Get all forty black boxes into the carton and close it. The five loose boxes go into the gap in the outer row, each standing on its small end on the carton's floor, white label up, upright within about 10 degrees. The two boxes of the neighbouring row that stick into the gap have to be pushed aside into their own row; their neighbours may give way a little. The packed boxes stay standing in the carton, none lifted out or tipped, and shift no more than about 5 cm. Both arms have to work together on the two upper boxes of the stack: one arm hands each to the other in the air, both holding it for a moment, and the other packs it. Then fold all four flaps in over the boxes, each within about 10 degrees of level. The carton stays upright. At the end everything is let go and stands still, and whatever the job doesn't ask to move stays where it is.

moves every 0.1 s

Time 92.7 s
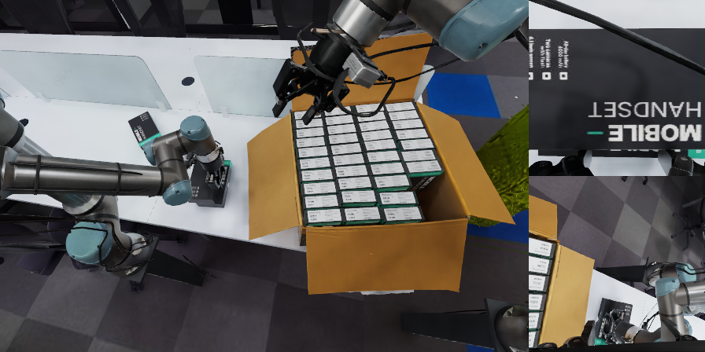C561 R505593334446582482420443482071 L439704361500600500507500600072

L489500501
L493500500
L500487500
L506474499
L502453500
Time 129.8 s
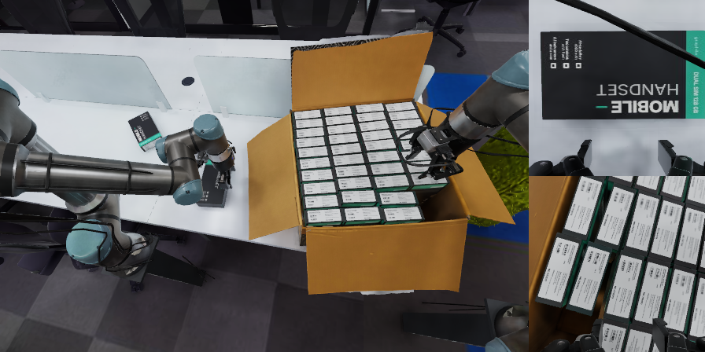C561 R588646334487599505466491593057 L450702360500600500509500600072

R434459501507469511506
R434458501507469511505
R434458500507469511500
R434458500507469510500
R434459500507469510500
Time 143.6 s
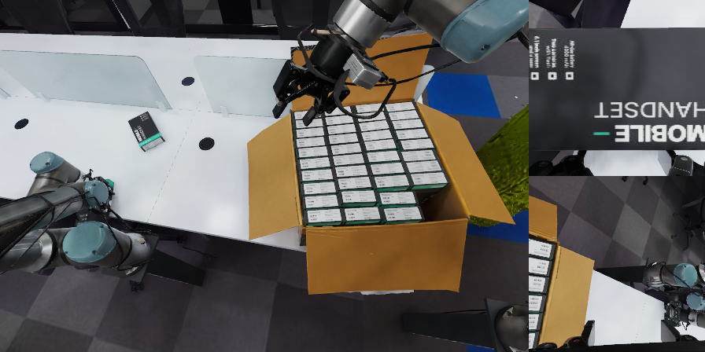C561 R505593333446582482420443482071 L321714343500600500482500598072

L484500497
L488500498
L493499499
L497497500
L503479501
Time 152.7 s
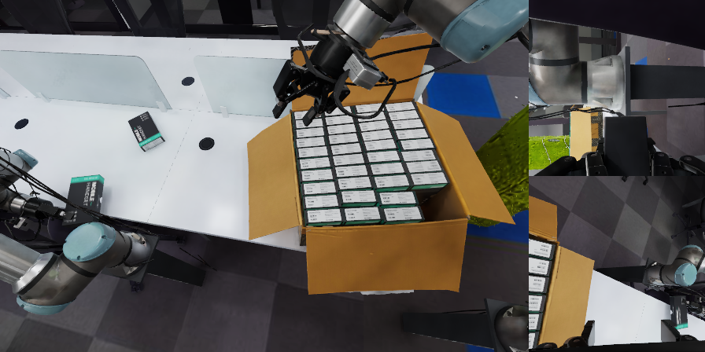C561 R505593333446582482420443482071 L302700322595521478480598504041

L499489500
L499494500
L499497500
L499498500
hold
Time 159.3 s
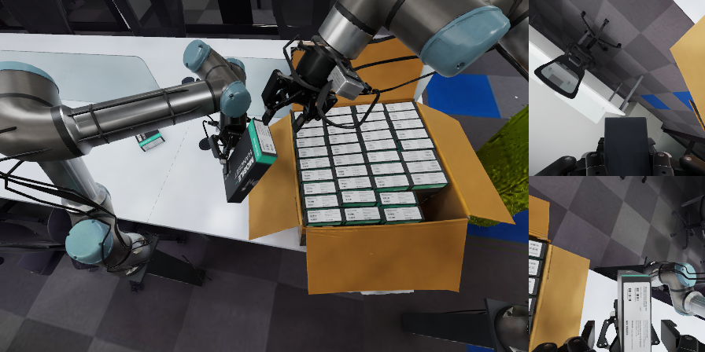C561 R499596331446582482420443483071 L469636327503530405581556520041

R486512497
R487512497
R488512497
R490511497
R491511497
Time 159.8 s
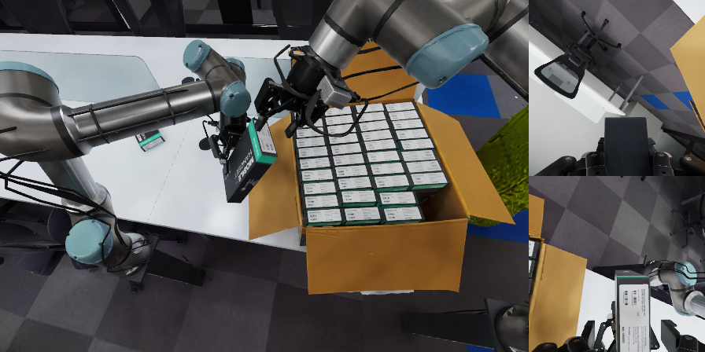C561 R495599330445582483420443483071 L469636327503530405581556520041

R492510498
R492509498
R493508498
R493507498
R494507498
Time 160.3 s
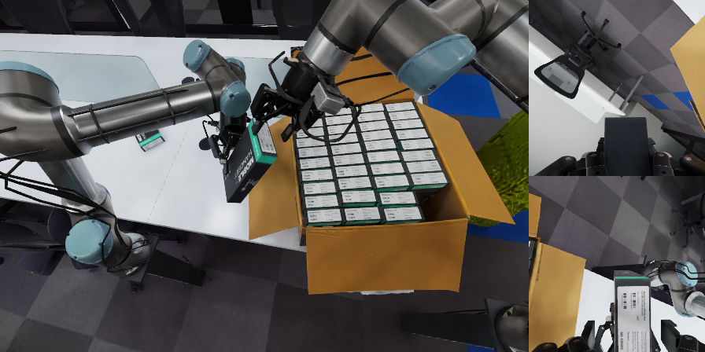C561 R493601330445582483420443483071 L469636327503530405581556520041

R495506499
R495506499
R496506499
R496505499
R496505499
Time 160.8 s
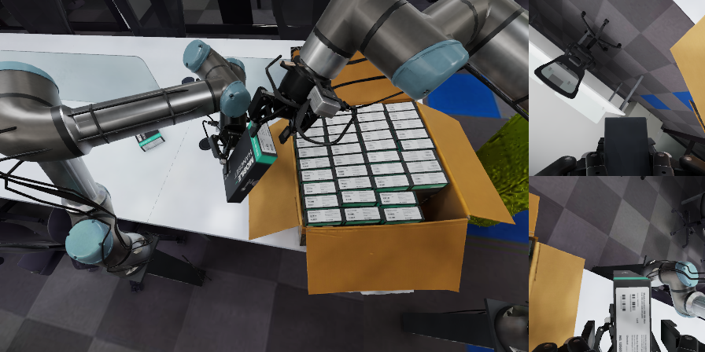C561 R492602329445582483420443483071 L469636327503530405581556520041

R497505499501500500500
R497505499
R497504499
R497503499
R498502499
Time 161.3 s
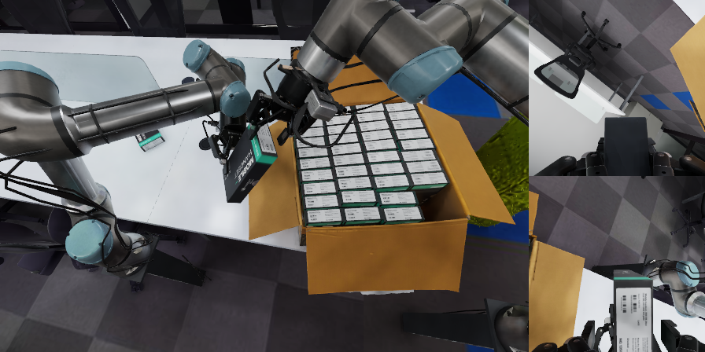C561 R491604329445582483420443483071 L469636327503530405581556520041

R498503499
R498503499
R498504499
R498503499500500500460
R498503499500500500460
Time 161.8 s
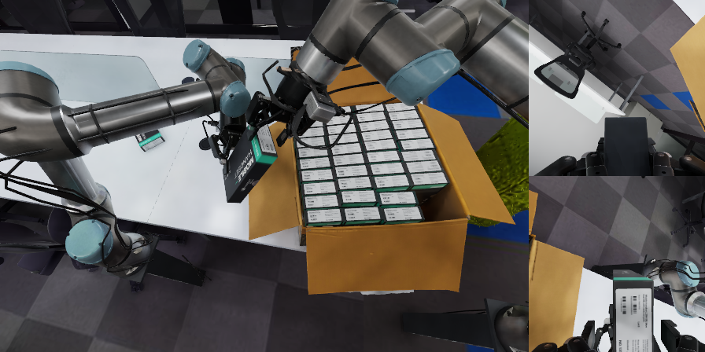C561 R490604329445582484420443483071 L469636327503530405581556520041

R499502499500500500460
hold
R499501499500500500460
R500501500500501500460
R500501500500501500460
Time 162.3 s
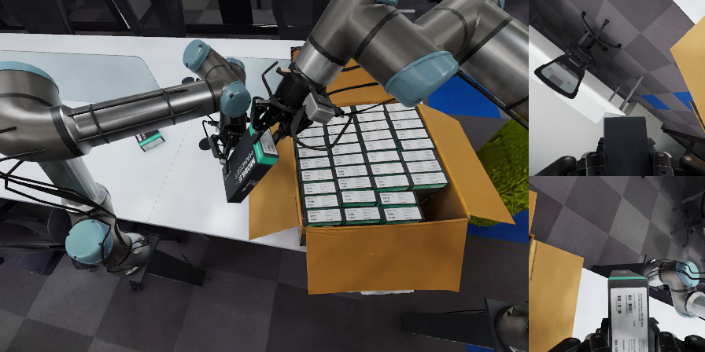C561 R490605329445582484420443483041 L469636327502530405581556520041

R500501500500500500460
R500501500500500500460
hold
L501499500500500499540
L501499500500500499540
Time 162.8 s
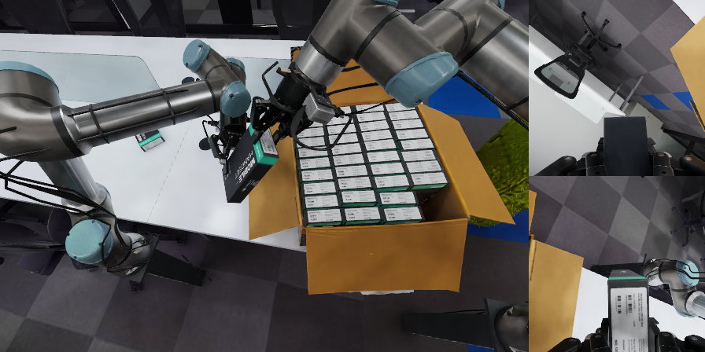C561 R490605329445582484420443483041 L469636327502530405581556520041

L501499500500500499540
L501499500500500500540
L500500500500500500533
L499501500500500500516
hold
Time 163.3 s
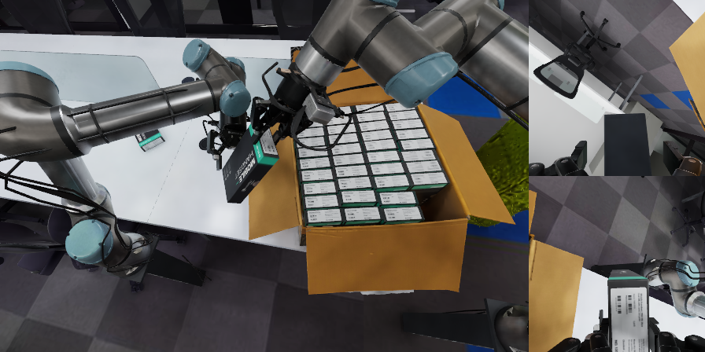C561 R490605329445582484420443483041 L469636327503530405581555520081

hold
hold
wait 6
L497494509501500499500
L495489517502500498500
L490480529503500496500
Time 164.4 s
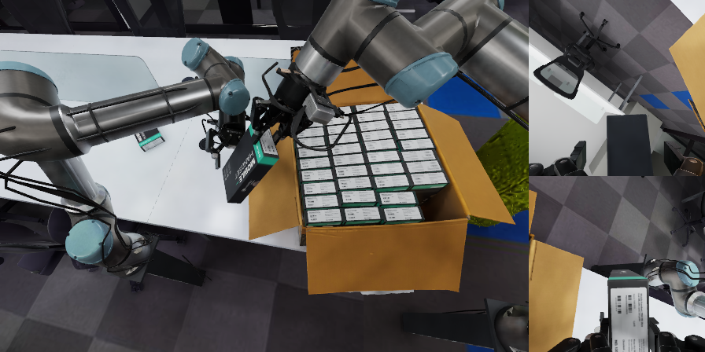C561 R490605329445582484420443483041 L468635329503531405582554520082

L486474539504500494500
L485473542504500493500
L486474541504500494500
L489481531503500495500
L493488520502500497500
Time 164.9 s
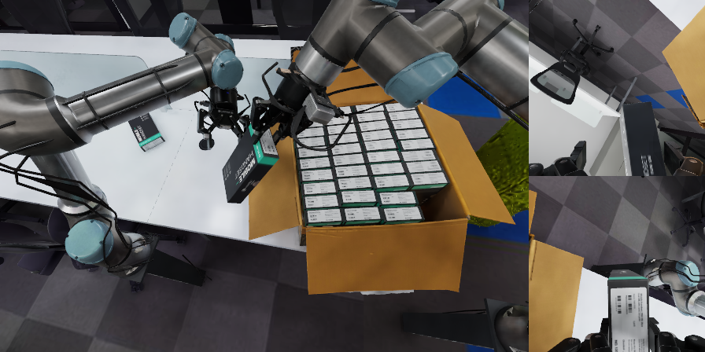C561 R490605329445582484420443483041 L464627340505535406585548522082

L496493511
L499497506
L500499503
hold
hold
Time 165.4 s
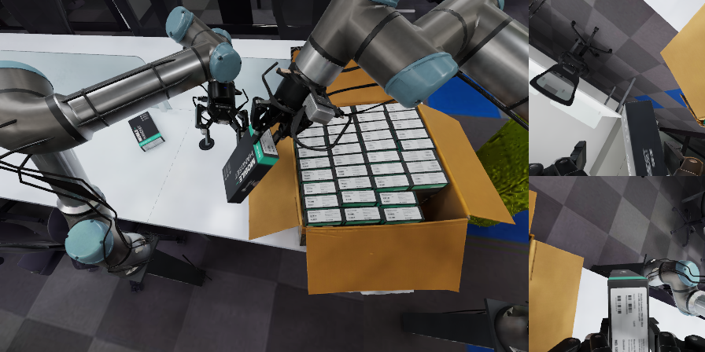C561 R490605329445582484420443483041 L463626342506535407585547523082

hold
R507499503499503499490
R528496513496509497490
R559492525493519493490
R598486536489531490490
R635484542485543486490
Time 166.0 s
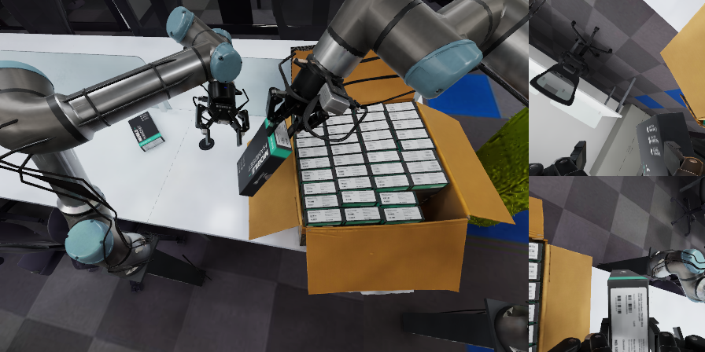C561 R502604334447584487416446497041 L463626342506535407585547523082

R615487533487537488490
R638488528485544487490
R603492517489533490490
R629494510486542489490
R651498498482551487490
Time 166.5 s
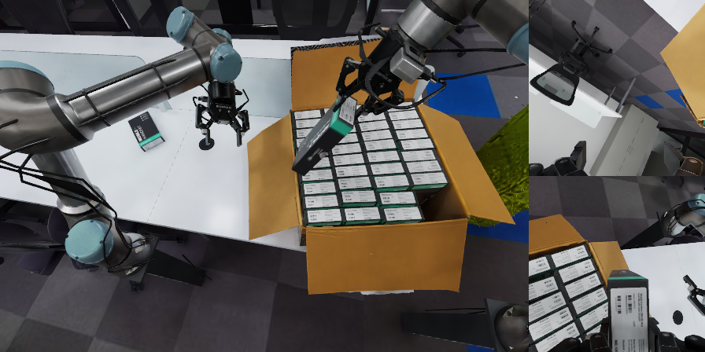C561 R539601343455589495417460540041 L463626342506535407585547523082

R626499495485543489490
R641504482483551488490
R603504482487538491490
R615510470485544490490
R621515458484549489490
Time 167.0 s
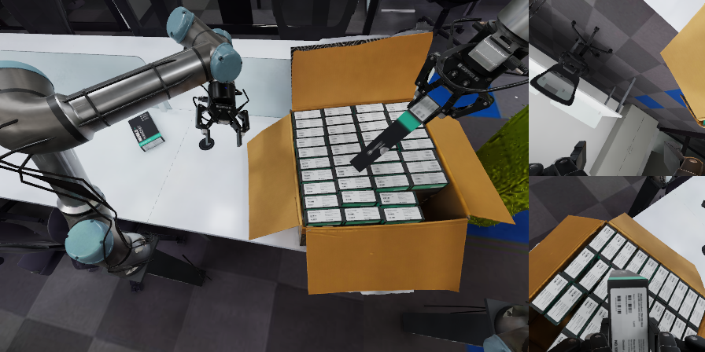C561 R577602340464593500443478579041 L463626342506535407585547523082

R597513463487540491490
R597517455486543491490
R588519452487541492490
R578520452488538493490
R561517459490531494490
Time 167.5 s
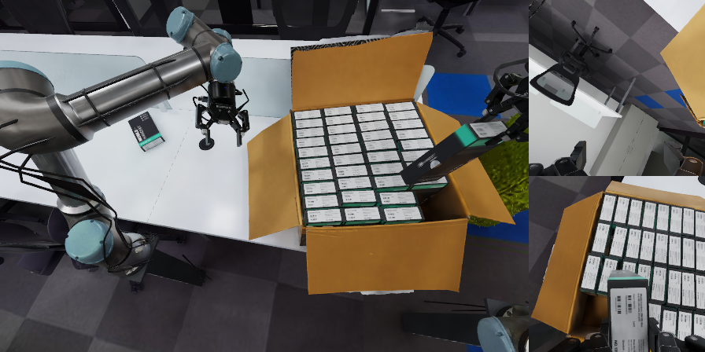C561 R606607327473596500481495598041 L463626342506535407585547523082

R540512471493521496490
R523507482496513498490
R512504490498507499490
R506502495499503499490
R503501497
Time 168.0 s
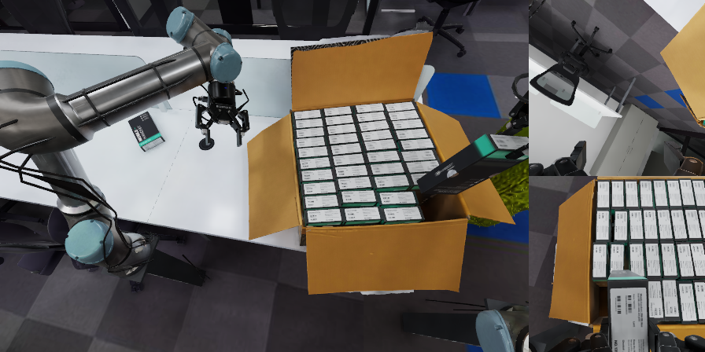C561 R614609322476597499495500600041 L463626342506535407585547523082

R502500498
hold
hold
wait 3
L499503503501500501500
L495510511503499502500
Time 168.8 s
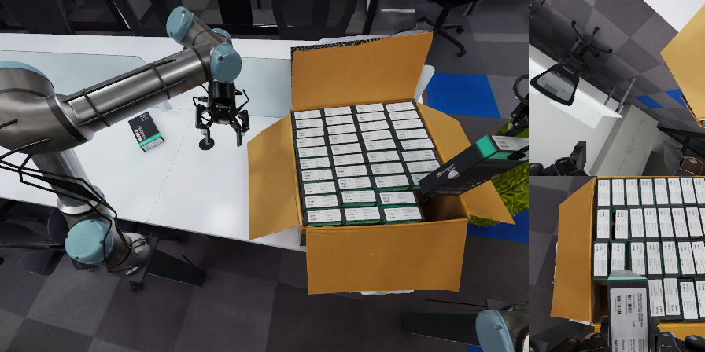C561 R615609321476597499496500600041 L463626342506535407585547523082

L489521523506497505500
L480535540509494508500
L471550556513491511500
L461564573517488514500
L450577588521484518500
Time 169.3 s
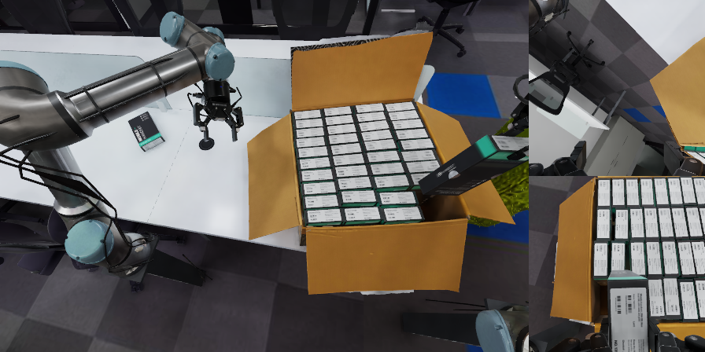C561 R615609321476597499495500600041 L456637355508546411579551534082

L459563572517487515500
L450570582520483517500
L440576591522479520500
L450562574518482516500
L437570587521477519500
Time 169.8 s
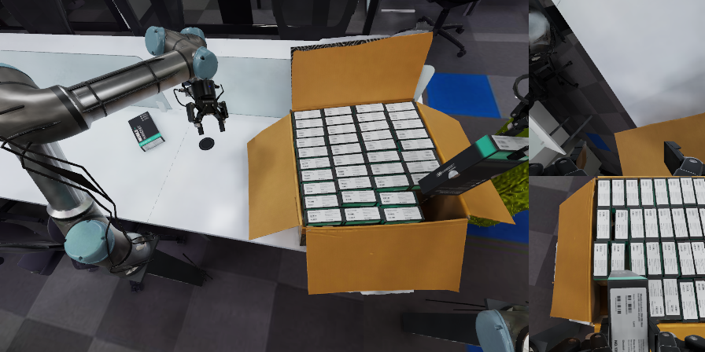C561 R615609321476597499495500600041 L441658380513565425561554558082

L424575597524472522500
L436561579519477518500
L421566589522471521500
L408567594524466522500
L424554575520472518500
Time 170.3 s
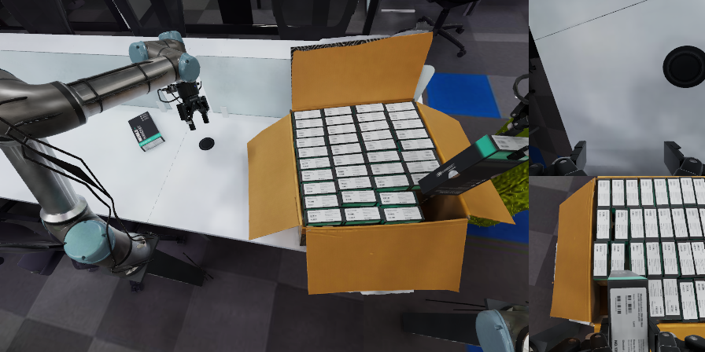C561 R615609321476597499495500600041 L419677406515583446530548582082

L409556582522467519500
L398554583523463520500
L416542565519469516500
L405541567520465517500
L398538564521463517500
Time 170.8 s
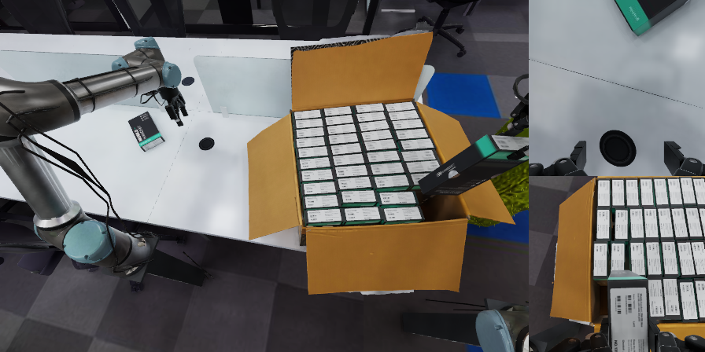C561 R615609321476597499495500600041 L392692428513595471492530595082

L390536562522461517500
L412527547517469513500
L414523541516470512500
L422518533514473510500
L429515528513475509500
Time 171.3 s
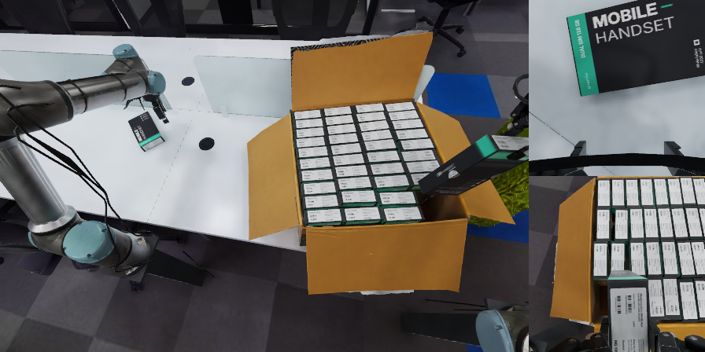C561 R615609321476597499495500600041 L364699443505600492457509590082

L443512521510480507500
L461509513507486505500
L476506507504492503500
L487504503502496502500
L493503501
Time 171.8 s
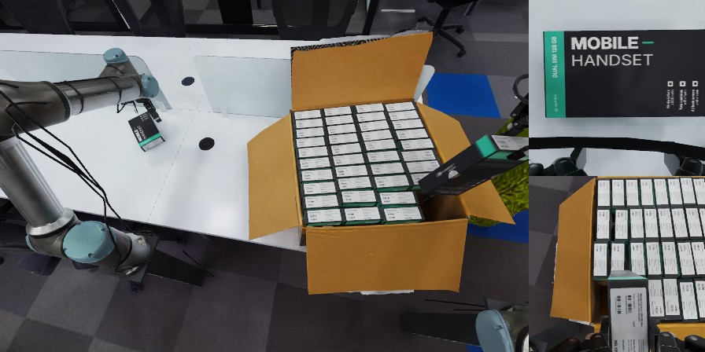C561 R615609321476597499495500600041 L353701447500600500445500583082

L497503500
L498503500
L499502499
hold
hold
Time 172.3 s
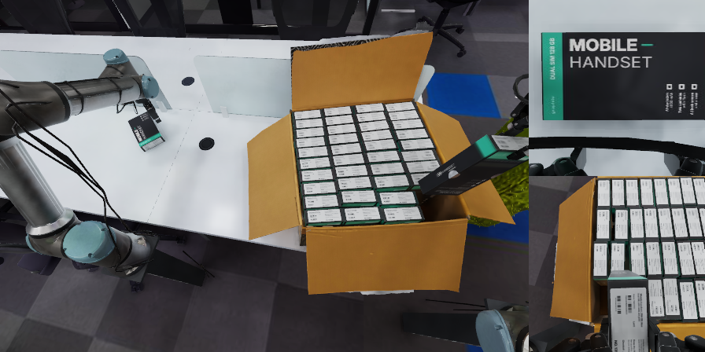C561 R615609321476597499495500600041 L352702447500600500444500583082

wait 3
R501506500
R502512500500501501490
R504517500
R506520501
R506517501
R508517501
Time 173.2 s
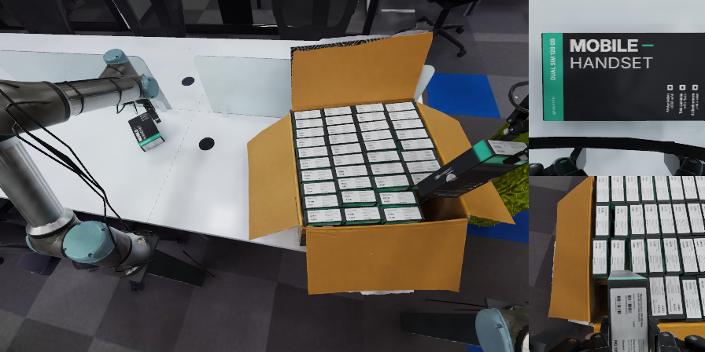C561 R616614321476597499496500600041 L352702447500600500444500583082

R509517501
R507514500
R508515500
R509516500
R508513501
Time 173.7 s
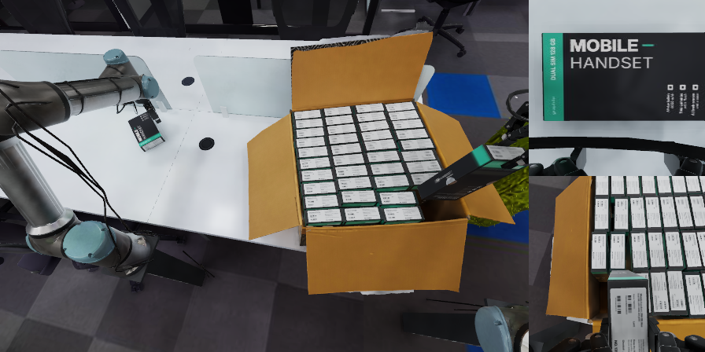C561 R618618321476597499496500600041 L352702447500600500444500583082

R507515501
R507517501500500499490
R501518500500500496490
R495518500500500493490
R493515500500500493490
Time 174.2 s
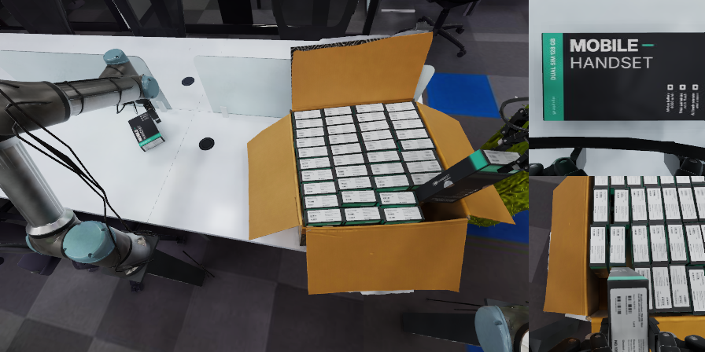C561 R619623321478598499496500600041 L352702447500600500444500583082

R489515500501500491490
R486515500501500491490
R487513500501500491490
R486515500500500492490
R487516500500500492490
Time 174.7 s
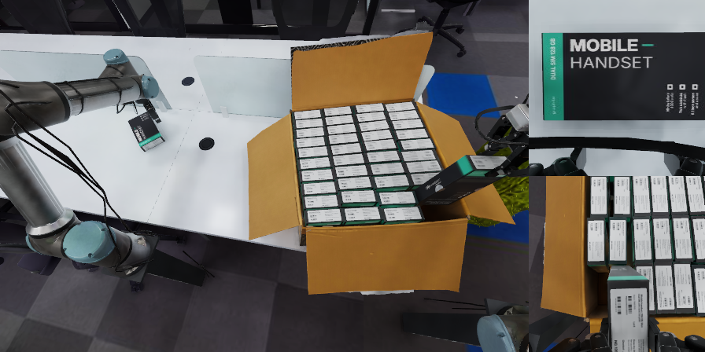C561 R616627321487599500496500600041 L352702447500600500444500583082

R488516500500500493490
R488518500500500494490
R488519500500500494490
R489519500500500494490
R490520500500500495490
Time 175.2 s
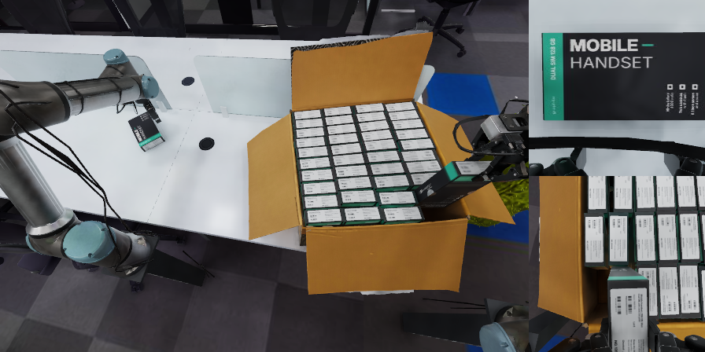C561 R612633321494600500496500600041 L352702447500600500444500583082

R490521500500500495490
R491520501500500496490
R493522501500500496490
R494523502
R496522502
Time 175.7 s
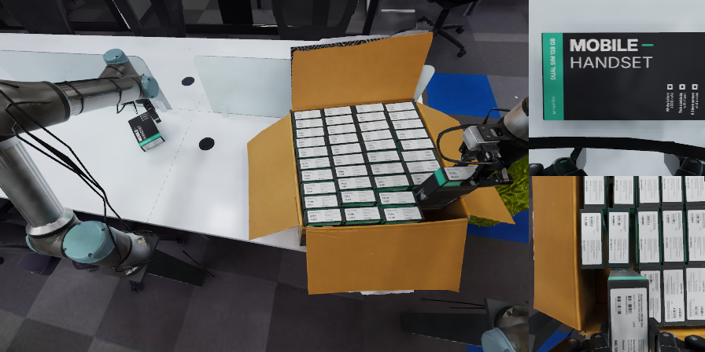C561 R610639321498600500496500600041 L352702447500600500444500583082

R497523502
R498523502
R498522502
R498523503
R499523503
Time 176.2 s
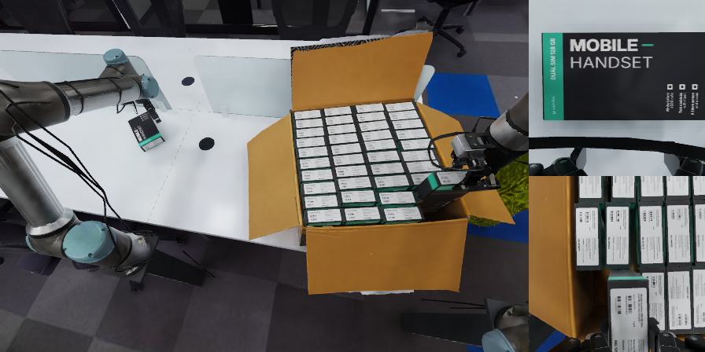C561 R609645322499600500496500600041 L352702447500600500444500583082

R499522503
R499523503
R499523502
R499522502
R499523502
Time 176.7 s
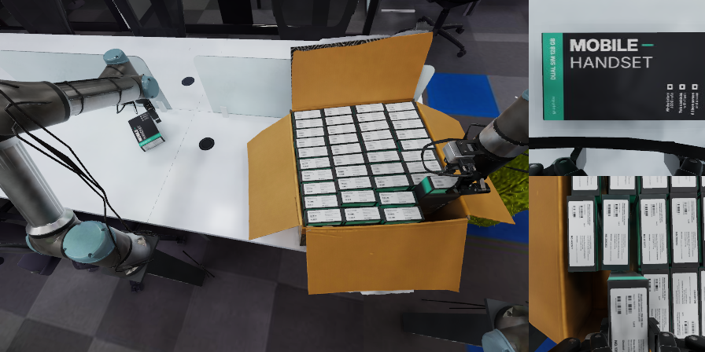C561 R609652323499600500496500600041 L352702447500600500444500583082

R499524503
R499522503
R499521502
R499520501
R499517501
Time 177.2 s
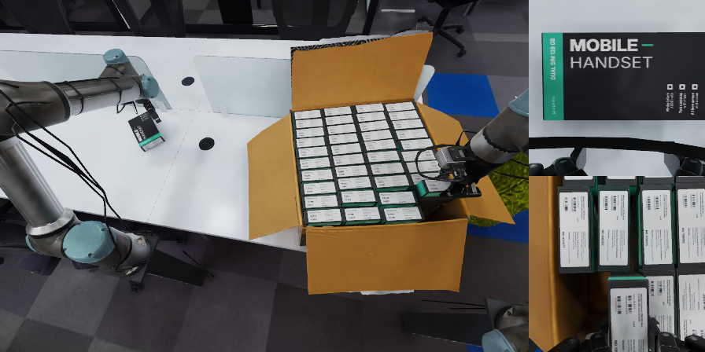C561 R609658323499600500496500600041 L352702447500600500444500583082

R499515500
R499511500
R499508500
R500505500500500499515
R500503500500500499515
